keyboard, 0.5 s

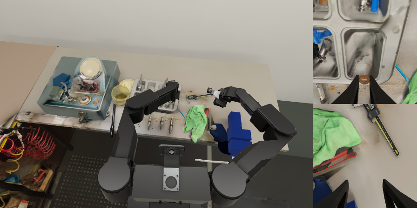R 369 1027 655, -14 93 33, 43 -25 87, 49. L 83 1094 696, -1 100 1, 99 1 -16, 15. Camera 1175, -1 85 52, 100 1 0

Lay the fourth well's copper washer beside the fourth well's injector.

L> d17 f2 s57 x7
